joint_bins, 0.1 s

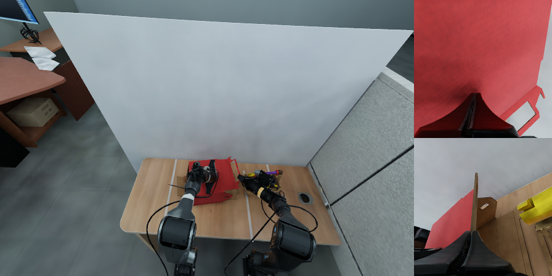R joints -17 86 -33 -81 -50 100, 352 -81 154, 72 59 -37, 14 -65 -75, 2. L joints -9 84 -53 -33 35 -64, 351 49 140, 49 -37 -79, 84 -6 55, 0. Camera -120 79 924, 69 3 -72, 8 -100 3

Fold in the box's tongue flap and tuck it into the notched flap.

125 129 127 126 123 133 0 128 128 128 128 128 128 0
